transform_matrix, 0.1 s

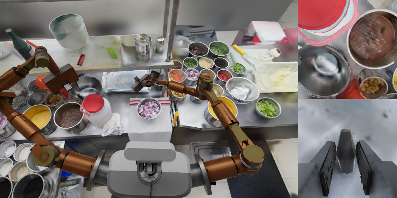R 670 116 59, 57 39 -72, 70 -70 17, 16. L 389 462 338, -10 -10 -99, -72 70 0, 83. Camera -134 -2 1154, 51 1 -86, 3 -100 0
right matrix: 0.435 0.697 0.569 0.670 0.602 -0.696 0.392 0.116 0.669 0.172 -0.723 0.059; gripper: 0.016
left matrix: -0.692 -0.715 -0.096 0.389 -0.708 0.699 -0.097 0.462 0.137 0.000 -0.991 0.338; gripper: 0.083

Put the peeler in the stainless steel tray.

right matrix: 0.436 0.697 0.569 0.670 0.602 -0.696 0.391 0.116 0.669 0.173 -0.723 0.058; gripper: 0.032
left matrix: -0.696 -0.712 -0.093 0.388 -0.705 0.702 -0.098 0.459 0.135 -0.002 -0.991 0.336; gripper: 0.084
